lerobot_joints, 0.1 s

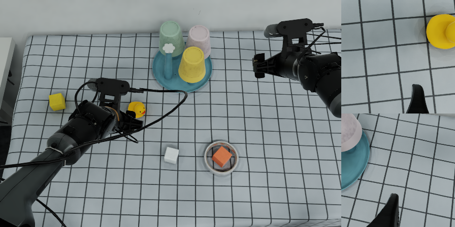R joints 7 97 -72 0 29 2, 457 -249 183, 64 6 -77, 9 -100 -1, 82. L joints -27 96 -61 11 34 -23, 358 136 107, 40 -9 -91, -23 -97 0, 50. Camera 34 29 845, 41 -3 -91, -7 -100 0
{"right_j1.pos": 7.2, "right_j2.pos": 97.1, "right_j3.pos": -71.5, "right_j4.pos": -0.4, "right_j5.pos": 28.5, "right_j6.pos": 2.1, "right_grip.pos": 83, "left_j1.pos": -27.4, "left_j2.pos": 95.7, "left_j3.pos": -60.9, "left_j4.pos": 10.8, "left_j5.pos": 34.1, "left_j6.pos": -22.8, "left_grip.pos": 50}

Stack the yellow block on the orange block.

{"right_j1.pos": 7.2, "right_j2.pos": 97.1, "right_j3.pos": -71.5, "right_j4.pos": -0.4, "right_j5.pos": 28.5, "right_j6.pos": 2.1, "right_grip.pos": 83, "left_j1.pos": -21.9, "left_j2.pos": 95.2, "left_j3.pos": -60.3, "left_j4.pos": 9.8, "left_j5.pos": 33.3, "left_j6.pos": -20.9, "left_grip.pos": 52}
